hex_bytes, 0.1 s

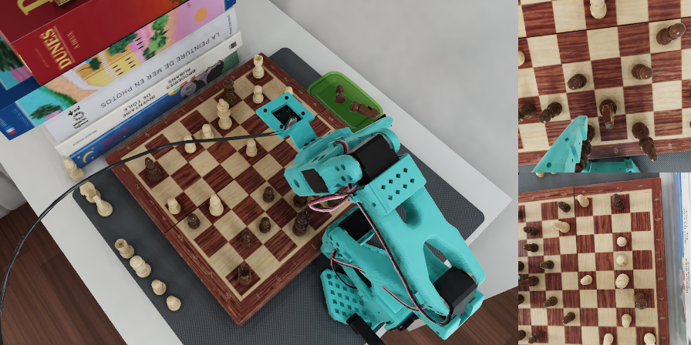R 56 457 238, -28 89 36, 81 2 59, 110. Camera 559, 0 89 45, 100 -1 0

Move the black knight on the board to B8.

7DB8047FA7FE7B8802000
